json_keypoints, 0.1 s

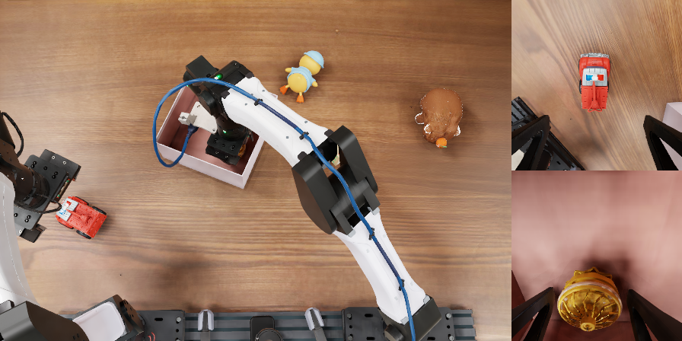R 365 57 22, -3 -1 -100, 91 -41 -2, 70. L 214 359 156, 6 3 -100, 90 -44 4, 92. Camera 29 25 884, 31 -1 -95, -1 -100 1
{"right": {"points": [368.9, 58.8, 141.6, 324.6, 75.5, 22.6, 406.3, 38.8, 20.7]}, "left": {"points": [207.2, 355.2, 276.0, 264.2, 334.5, 158.3, 164.2, 383.8, 154.1]}}

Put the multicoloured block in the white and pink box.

{"right": {"points": [363.8, 54.1, 183.2, 326.3, 76.0, 62.7, 408.5, 39.2, 64.0]}, "left": {"points": [207.2, 355.2, 276.0, 263.7, 334.8, 158.4, 164.8, 383.4, 154.2]}}
